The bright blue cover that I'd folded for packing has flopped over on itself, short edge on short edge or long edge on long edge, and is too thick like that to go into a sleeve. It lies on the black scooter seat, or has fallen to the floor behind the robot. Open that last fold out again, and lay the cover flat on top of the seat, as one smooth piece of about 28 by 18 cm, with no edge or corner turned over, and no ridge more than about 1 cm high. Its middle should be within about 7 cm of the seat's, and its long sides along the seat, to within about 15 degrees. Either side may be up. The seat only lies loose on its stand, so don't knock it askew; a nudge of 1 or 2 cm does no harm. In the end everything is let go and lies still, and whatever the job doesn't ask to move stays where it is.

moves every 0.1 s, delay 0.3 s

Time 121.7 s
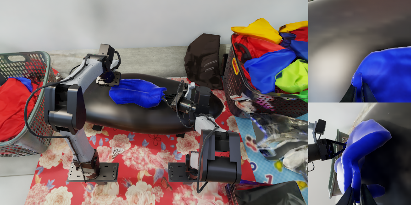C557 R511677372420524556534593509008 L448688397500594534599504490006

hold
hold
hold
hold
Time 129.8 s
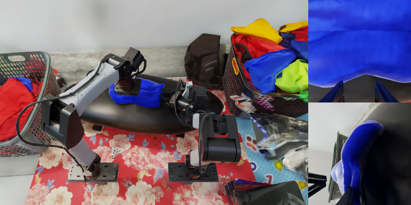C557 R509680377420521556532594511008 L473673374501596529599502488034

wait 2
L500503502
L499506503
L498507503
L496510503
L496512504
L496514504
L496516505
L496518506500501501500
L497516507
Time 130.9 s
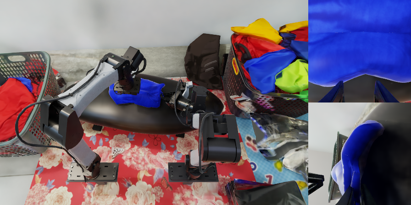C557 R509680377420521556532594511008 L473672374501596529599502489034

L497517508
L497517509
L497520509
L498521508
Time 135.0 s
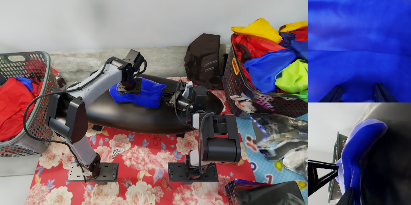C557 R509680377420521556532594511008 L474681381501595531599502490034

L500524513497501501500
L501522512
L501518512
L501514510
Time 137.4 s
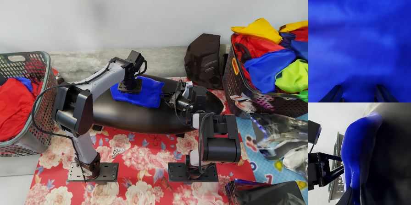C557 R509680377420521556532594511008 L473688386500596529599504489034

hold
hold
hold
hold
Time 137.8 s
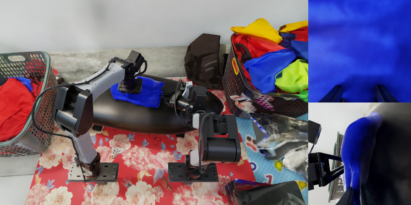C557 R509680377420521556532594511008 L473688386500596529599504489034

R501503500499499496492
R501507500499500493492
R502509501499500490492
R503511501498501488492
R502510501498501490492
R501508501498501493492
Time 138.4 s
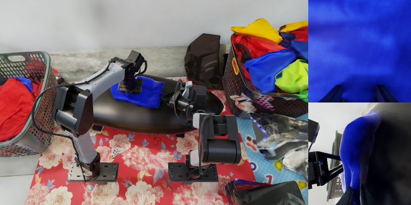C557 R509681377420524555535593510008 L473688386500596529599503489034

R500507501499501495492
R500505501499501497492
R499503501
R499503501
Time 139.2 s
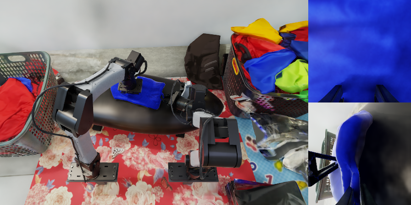C557 R509683377423532556543590509008 L473688386500596529599503489034

R502499500500500499514
R508498496501500499512
R514495492
R520490487
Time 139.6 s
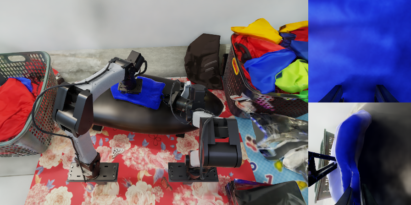C557 R509684377424533555544589508015 L473688386500596529599503489034

R523489484
R516492484
R517486481499497502500
R521477478499497503500
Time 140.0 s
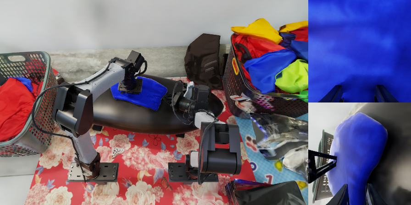C557 R515682375426534558547588509021 L473688386500596529599503489034

R517478482500497503500
R506487485499496503500
R496501487497495504500
R496503491497497504500
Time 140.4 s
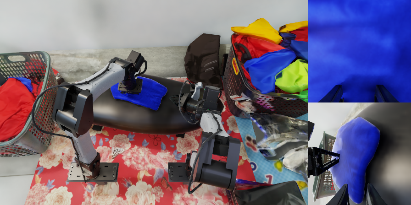C557 R521677372427534559548588509021 L473688386500596529599503489034

R497500494499497503500
R498499496500498503500
R499499497500499503500
hold
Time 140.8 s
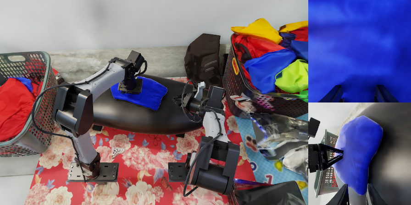C557 R522676369425534557547588509021 L473688386500596529599503489034

hold
hold
R501502500
R501502500
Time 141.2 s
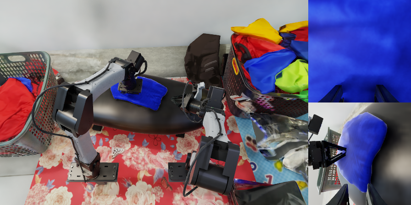C557 R521675368423533555545589510021 L473688386500596529599503489034

R500502500
R500502500
hold
hold
hold
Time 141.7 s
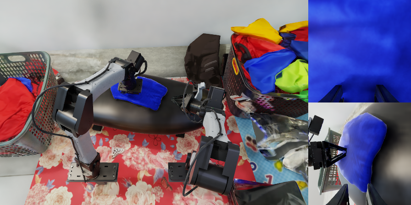C557 R521675368423532556544589509021 L473688386500596529599503489034

hold
L500500500500500500540
L500501500500500500540
L500501500500500500526
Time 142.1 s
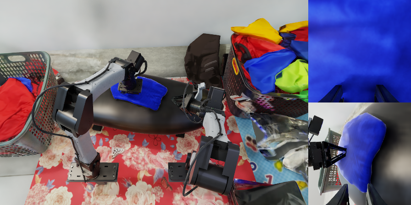C557 R521675368423532556544589509021 L473688386500596529599503489034

L500502500500501499505
L500502499500500499500
L501502499
L501501497500497499500
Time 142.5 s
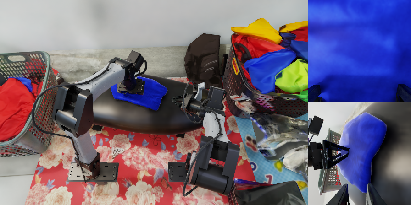C557 R521675368423532556544589509021 L473688386500596529599504489077

L501501496500494499500
L500501494500492499500
L500501494500490500500
L500501492500490500500
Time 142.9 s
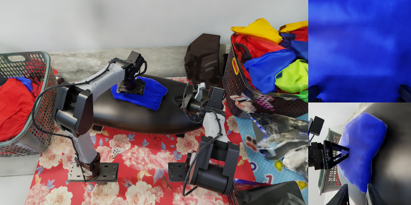C557 R521675368423532556544589509021 L473689386500596529599503490077

L500500492500489500500
L501500492500489500500
L501500491500489500500
L501499492500492500500
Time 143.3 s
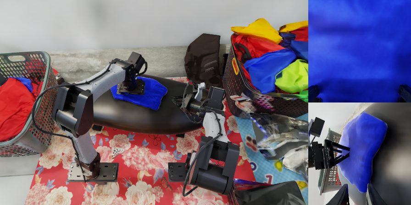C557 R521675368423532556544589509021 L473689385498596529600503498077

L501500493500495500500
L501500493
L501499494
L501499494
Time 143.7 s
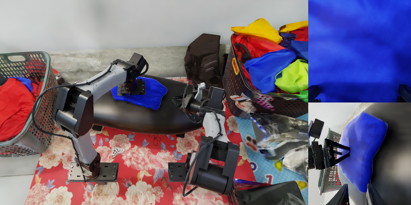C557 R521675368423532556544589509021 L473689384496596529600502507077

L501499494
L501499494
L501499494
L500488494
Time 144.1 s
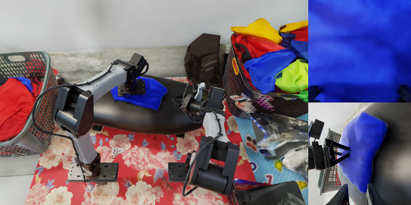C557 R521675368424532556544589509021 L473689384495596529600502509077

L500478495
L493470499500503501500
L486463504501505501500
L476463514503510500500
L467464522506513498500
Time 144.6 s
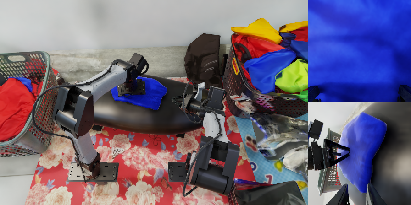C557 R522675368424532556544589509021 L473688384495596528600503509077

L471468522507513498500
L473468522508516498500
L477466522509518497500
L478466523510517497500
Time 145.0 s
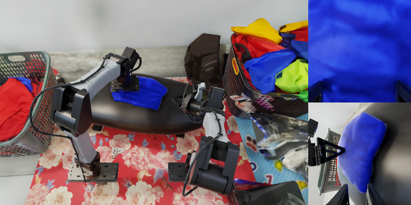C557 R522675368424532556544589509021 L465685386494597525600504505077

L484468519510513497500
L490471517510513497500
L492472516510512497500
L490472517510511497500
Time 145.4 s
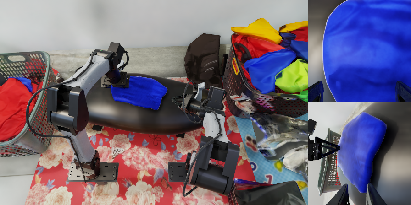C557 R522675368424532556544589509021 L454683391498597525600504494077

L490473518511509498500
L493473518511509498500
L495474517511508498500
L494474518511507498500
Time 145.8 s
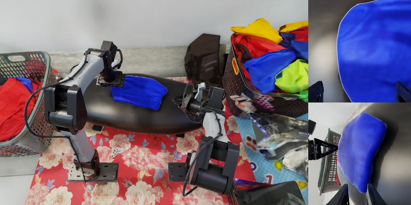C557 R522675368424532556544589509021 L450683391501597525599502488077

L494474519511507498500
L494474520511506498500
L497474519511506498500
L500476518511505498500
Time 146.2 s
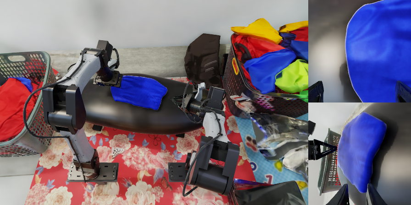C557 R522675368424532556544589509021 L448683392502597525599502483077

L502477516510504498500
L502477516510503498500
L501477516510503498500
L501477516510503498500
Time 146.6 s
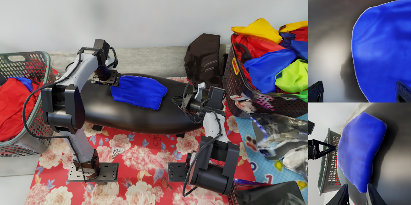C557 R522675368424532556544589509021 L446682393503597526598502481077

L501479515509502498500
L501484511507501499500
L501490506505501499500
L500493502
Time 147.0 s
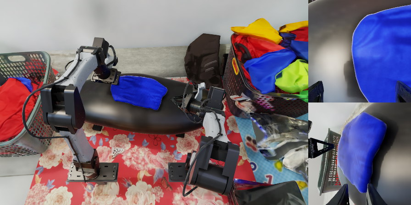C557 R522675368424532556544589509021 L446680395505596529598502479077

L500495500
L499496499
L500498499
hold
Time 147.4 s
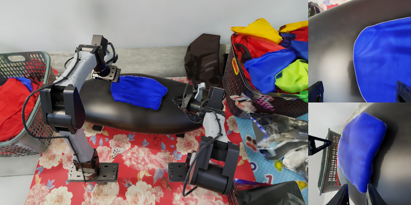C557 R522675368424532556544589509021 L446678397506594533597502478077

L500502498
L500502498
L500502498
L500502498
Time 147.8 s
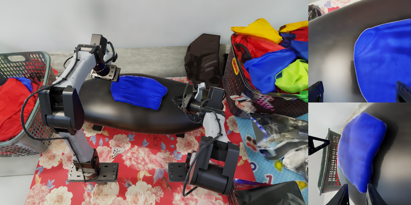C557 R522675368424532556544589509021 L446676397506594535597502478077

L500502498
L500502498
L500503499
L500503499
L500502499
L500502499
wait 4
R507487495500499500538 L490488494500500500521
R514474491500500500538 L479475488500500500521
R519459488500499500520 L470464483499500500511
R519449486502498501500 L468455479
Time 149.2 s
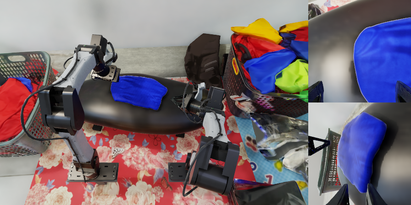C557 R522676368424533556545589509030 L446676397506594534597502478082

R515450481500496503500 L471452477
R512455477498496505500 L473456473497504500500
R504471480496495506500 L483472477496504500500
R497484485496496507500 L493486482495504500500
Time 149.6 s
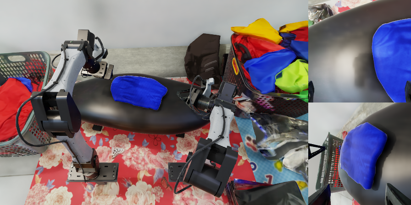C557 R531663366427535559550586510059 L435665394505593537598502482098

R493492489497496507500 L502497486495504500500
R495492494498498507500 L503498491496504500500
R498491498499499506500 L503497494498503500500
R499490501500500506500 L502496495498503500500
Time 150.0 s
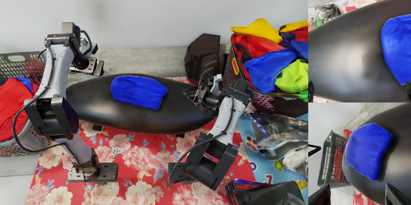C557 R532658362426536556550586510059 L430658390505593536598502481098

R500491502500500504500 L502496497
R500493502 L502497498
R500496501
L501503500
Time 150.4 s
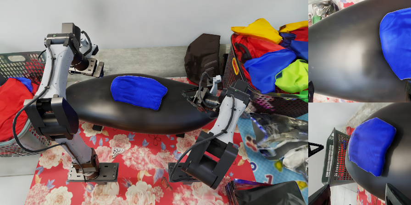C557 R532657361424534555547588510059 L431658389505594535598502479098

L500502501
L500502501
L500502501
L500502501
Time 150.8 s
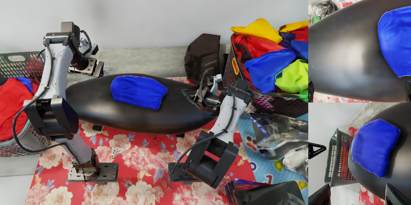C557 R532655362423533555545589510059 L431657388506594534598502478098

L500502501
L500502501
L500502501
L500502501
L500502501
L500502501
L500502501
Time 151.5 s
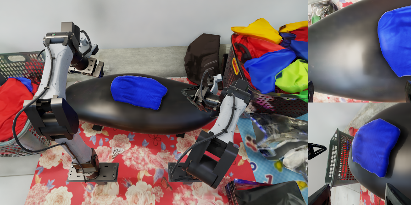C557 R532655362423533555545589510059 L431657388506594534598502478098

L500502501
L500502501
L499502501
L499502501
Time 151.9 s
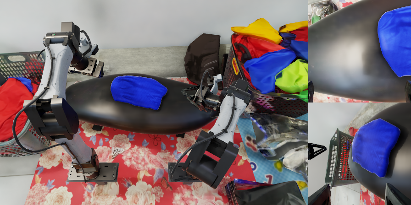C557 R532655362423533555545589510059 L431657388506594534598502478098

hold
hold
hold
hold
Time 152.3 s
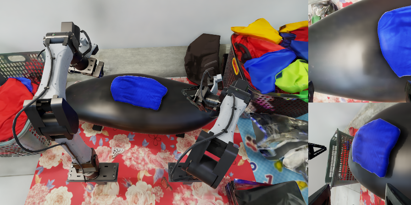C557 R532655362423533555545589510059 L431657388506594534598502478098

hold
hold
hold
hold
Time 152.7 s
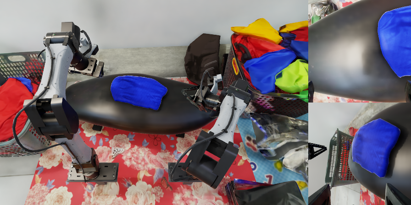C557 R532655362423533555545589510059 L431657388506594534598502478098

done
